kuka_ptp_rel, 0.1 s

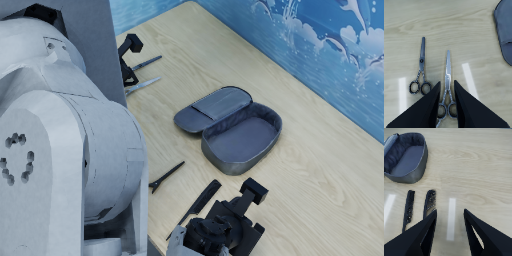R joints 44 -48 15 134 -46 -24 -35, 286 -218 84, 69 12 -71, 15 -99 -2, 49. L joints -36 24 -1 -124 23 47 -10, 359 279 47, 63 -2 -78, -13 -99 -8, 24. Camera -72 -476 948, 39 47 -79, 77 -64 0

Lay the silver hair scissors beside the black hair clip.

R: GRIP(49.7)
L: PTP_REL {A1 0.02, A2 0.04, A3 -0.01, A4 0.12, A5 -0.08, A6 -0.14, A7 0.07}
L: GRIP(25.3)
